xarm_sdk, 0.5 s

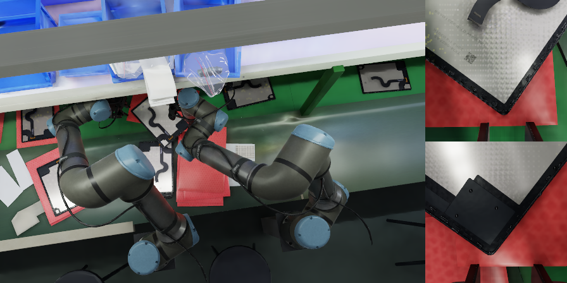R 520 66 44, -1 0 -100, 95 -32 -1, 48. L 625 365 43, -11 -30 -95, -94 33 1, 34. Camera 114 41 1422, 22 -3 -97, -14 -99 0
right.set_servo_cartesian([519.5, 66.1, 43.7, -179.3, 0.5, 71.1])
right.set_gripper_position(464)
left.set_servo_cartesian([625.2, 365.3, 42.5, 179.4, -18.7, -109.0])
left.set_gripper_position(334)

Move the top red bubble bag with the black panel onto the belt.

right.set_servo_cartesian([630.0, 89.4, 30.9, -179.2, -0.2, 85.6])
left.set_servo_cartesian([659.8, 399.4, 28.2, 179.2, -19.1, -94.9])
left.set_gripper_position(336)
